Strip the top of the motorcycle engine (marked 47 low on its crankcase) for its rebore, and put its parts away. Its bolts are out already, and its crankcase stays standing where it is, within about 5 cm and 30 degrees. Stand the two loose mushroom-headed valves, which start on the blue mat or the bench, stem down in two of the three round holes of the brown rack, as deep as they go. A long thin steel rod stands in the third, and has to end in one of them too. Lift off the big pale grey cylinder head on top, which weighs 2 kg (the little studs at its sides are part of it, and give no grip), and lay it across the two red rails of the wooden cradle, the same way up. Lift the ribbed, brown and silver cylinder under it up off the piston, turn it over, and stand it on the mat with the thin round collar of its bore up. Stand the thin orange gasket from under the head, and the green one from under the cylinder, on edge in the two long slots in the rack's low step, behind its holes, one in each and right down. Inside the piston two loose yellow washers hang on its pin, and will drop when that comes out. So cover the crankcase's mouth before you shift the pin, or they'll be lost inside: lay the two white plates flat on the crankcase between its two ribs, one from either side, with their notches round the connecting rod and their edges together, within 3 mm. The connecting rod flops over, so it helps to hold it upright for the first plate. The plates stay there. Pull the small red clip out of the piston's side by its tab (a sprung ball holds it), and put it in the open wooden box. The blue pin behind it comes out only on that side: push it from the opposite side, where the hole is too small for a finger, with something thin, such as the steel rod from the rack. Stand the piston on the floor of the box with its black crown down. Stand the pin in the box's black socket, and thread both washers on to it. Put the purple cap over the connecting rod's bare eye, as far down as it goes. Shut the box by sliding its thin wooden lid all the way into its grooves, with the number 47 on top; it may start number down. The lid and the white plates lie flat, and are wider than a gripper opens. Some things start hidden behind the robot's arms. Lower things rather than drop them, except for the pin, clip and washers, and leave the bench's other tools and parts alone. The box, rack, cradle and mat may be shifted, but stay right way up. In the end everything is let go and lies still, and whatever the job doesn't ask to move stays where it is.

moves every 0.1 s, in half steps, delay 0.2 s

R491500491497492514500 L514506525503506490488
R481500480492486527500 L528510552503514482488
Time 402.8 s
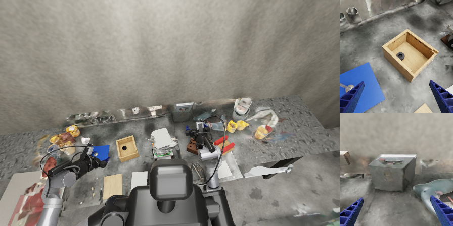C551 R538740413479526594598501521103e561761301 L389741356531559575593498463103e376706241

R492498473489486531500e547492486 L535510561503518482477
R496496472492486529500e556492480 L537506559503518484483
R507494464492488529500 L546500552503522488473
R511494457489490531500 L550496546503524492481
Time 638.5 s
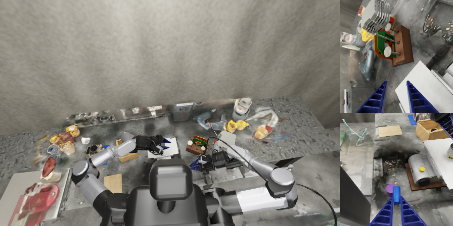C551 R524750336413549496495499600012e611674291 L496744372585550515470570435033e386711316

L468498501471484486500
R480498522505500510490 L472498500471484488500
R460494545510498521490 L474500500475486490500
R458486553512498521490 L480498500481490492500e493514485
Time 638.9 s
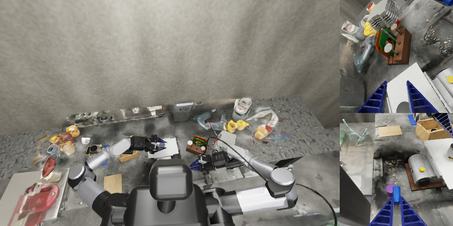C551 R523750337412548495494499600012e611677292 L491743372588544515485556419033e383712312

R456490549509496513490 L480500500481492492500e495516488
R452494548505496510490 L482496501481492490500
R448492550505496510490 L480498500479490490500
R448492550504498504490 L478498500479490490500
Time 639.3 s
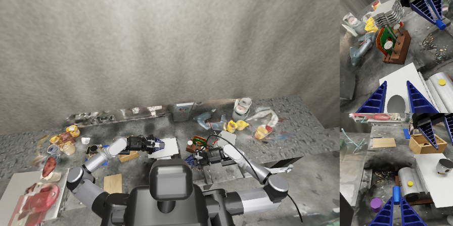C551 R516749345408538497493493600012e615700294 L487743372590541514493545411033e382714309

R446492548502498500490 L478500500479490490500
R444490548502496500490 L478500500479490490500
R444490546498496500490 L478500500479492492500
R446488546496496498490 L478500500479492492500
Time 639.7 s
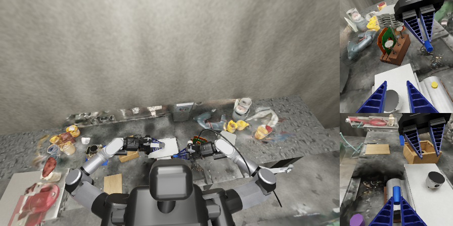C551 R503748356406534495492491599012e608711307 L483742371592536514503528404033e380715306

R450490542496496496490 L480498502481492492500
R468494530 L486500501486494495500
R474494522498498496490 L488498501490496495500
R474494522496498496490 L488498499488496495500
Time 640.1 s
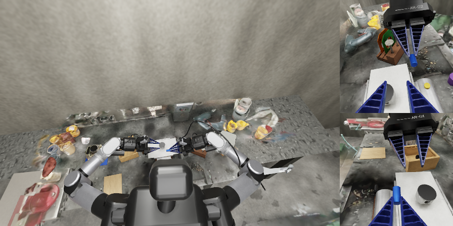C551 R493746364407535492489494599012e600715319 L479742371593533513509514401033e379716304

R474492522498498496490 L490500501490496497500
R481496517 L492500501492496497500
R483496513498498498490 L492500501492498497500
R487498511 L492500501494498498500
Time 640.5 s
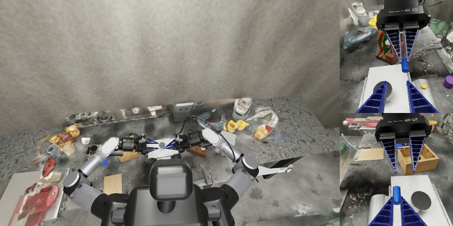C551 R488745368408537490488497599012e595714325 L478742371594531513511508401033e379716304

R489498511 L496498502
R491498507500500496490 L496498500496498498500
R491498507 L496498500
R491498507 L496500502496498500500
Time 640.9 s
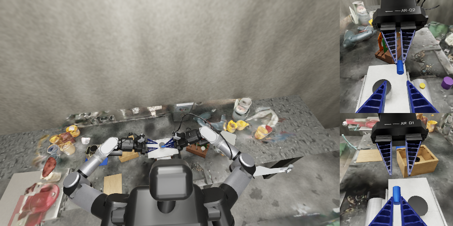C551 R485744370408538489487498599012e591714328 L476742371595530513512503401033e379716303

R493500507498500498490 L496498502
R494500506 L496498500496498500500
R498498504
hold
